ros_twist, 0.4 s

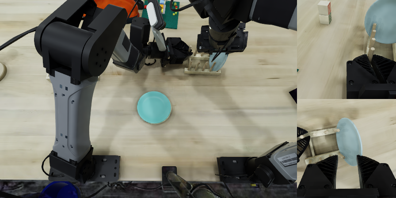R 346 -156 118, 34 -35 -87, -20 -93 30, 37. L 401 -84 41, 17 -96 -22, -98 -18 3, 7. Camera 22 57 530, 36 1 -93, 1 -100 -1

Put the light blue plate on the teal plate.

right_twist: {linear: {x: 0.000, y: 0.000, z: 0.001}, angular: {x: 0.00, y: -0.01, z: 0.01}}
right_gripper: {position: 0.037}
left_twist: {linear: {x: -0.001, y: 0.000, z: -0.002}, angular: {x: 0.00, y: 0.01, z: 0.00}}
left_gripper: {position: 0.000}
